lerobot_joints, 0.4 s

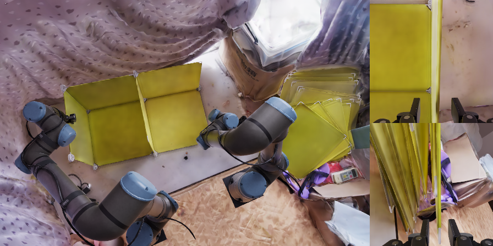R joints -71 -112 -138 -86 73 115, 163 -439 135, -73 -57 -36, -57 23 79, 26. L joints -63 -101 -93 -69 85 217, 596 404 366, 12 0 -99, 17 98 2, 41. Camera 69 29 1606, 24 -10 -96, -39 -92 0
{"right_j1.pos": -71.2, "right_j2.pos": -111.7, "right_j3.pos": -138.1, "right_j4.pos": -86.1, "right_j5.pos": 73.0, "right_j6.pos": 114.6, "right_grip.pos": 29, "left_j1.pos": -62.5, "left_j2.pos": -101.2, "left_j3.pos": -93.5, "left_j4.pos": -68.6, "left_j5.pos": 84.9, "left_j6.pos": 216.9, "left_grip.pos": 46}

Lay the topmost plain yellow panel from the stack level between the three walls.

{"right_j1.pos": -73.1, "right_j2.pos": -112.7, "right_j3.pos": -141.8, "right_j4.pos": -81.3, "right_j5.pos": 71.2, "right_j6.pos": 113.7, "right_grip.pos": 26, "left_j1.pos": -62.2, "left_j2.pos": -99.0, "left_j3.pos": -89.1, "left_j4.pos": -75.1, "left_j5.pos": 84.9, "left_j6.pos": 217.3, "left_grip.pos": 46}
